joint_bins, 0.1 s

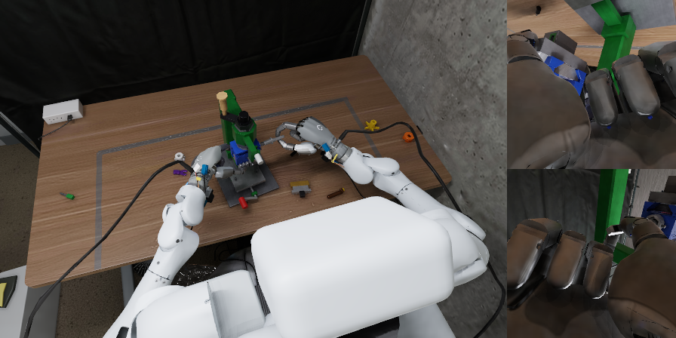R joints -55 -45 -16 -85 -40 45 -31, 503 -122 193, 40 78 -48, -77 -1 -64, 4, tips -55 -157 227, -54 -169 229, -30 -144 134, -9 -147 131, 10 -154 122. L joints 64 38 23 -133 29 26 -17, 473 18 153, 10 -65 -76, 98 18 -3, 56, tips -67 136 225, -68 208 227, -30 153 127, -9 155 124, 10 161 115. Camera -82 119 993, 52 -14 -84, -27 -96 0

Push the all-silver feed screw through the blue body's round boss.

127 129 128 126 128 127 129 0 128 128 128 128 128 128 128 128 128 128 128 128 128 128 128 128 128 128 128 128 128 128 35 128 128 128 128 128 128 128 128 128 128 128 128 128 128 128
